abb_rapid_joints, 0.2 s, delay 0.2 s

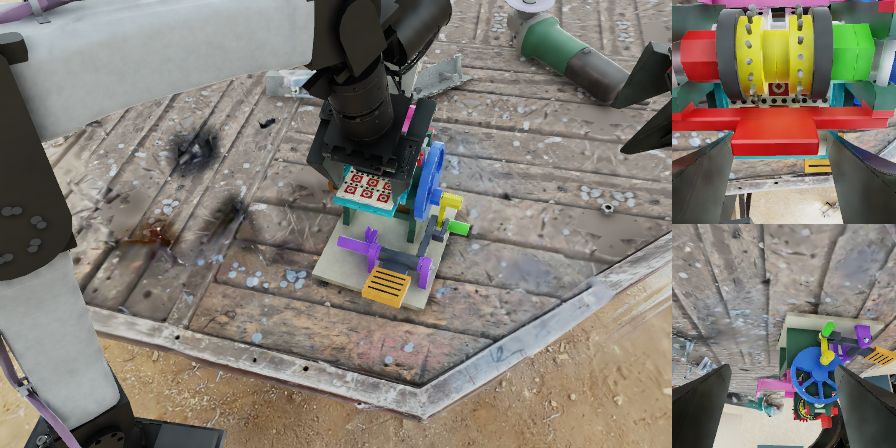R joints -4 118 116 -88 -15 90, 396 -247 174, 1 26 -96, -100 6 0, 78. L joints -41 105 93 -59 -10 -26, 305 53 144, 36 -9 -93, -24 -97 0, 69. Camera -82 1 558, 61 15 -78, 15 -99 -8
T_ROB_R: MoveAbsJ [-4.0,117.8,115.6,-87.8,-15.2,89.7], vmax, fine, tool0;
T_ROB_R: g_MoveTo 78.0;
T_ROB_L: MoveAbsJ [-40.9,105.1,93.4,-58.9,-9.7,-25.5], vmax, fine, tool0;
T_ROB_L: g_MoveTo 68.9;

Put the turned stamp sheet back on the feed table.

T_ROB_R: g_MoveTo 77.1;
T_ROB_L: MoveAbsJ [-40.7,105.6,94.4,-58.5,-9.7,-25.2], vmax, fine, tool0;
T_ROB_L: g_MoveTo 62.0;
